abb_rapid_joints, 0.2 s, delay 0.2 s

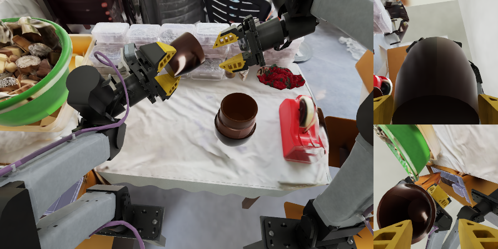R joints 13 105 99 -68 -64 42, 333 2 275, -9 91 -42, -37 -42 -83, 38. L joints 1 59 18 55 51 -95, 283 108 283, 63 -76 17, -20 5 98, 71. Camera -75 31 570, 57 9 -82, 10 -99 -4
T_ROB_R: MoveAbsJ [13.4,104.6,98.9,-68.0,-64.4,42.2], vmax, fine, tool0;
T_ROB_R: g_MoveTo 37.6;
T_ROB_L: MoveAbsJ [1.4,58.5,18.4,55.2,50.7,-94.7], vmax, fine, tool0;
T_ROB_L: g_MoveTo 70.8;

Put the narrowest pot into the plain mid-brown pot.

T_ROB_R: MoveAbsJ [14.5,103.2,97.0,-63.2,-64.3,46.0], vmax, fine, tool0;
T_ROB_R: g_MoveTo 37.7;
T_ROB_L: MoveAbsJ [1.4,58.5,18.4,55.1,50.7,-94.4], vmax, fine, tool0;
T_ROB_L: g_MoveTo 30.6;
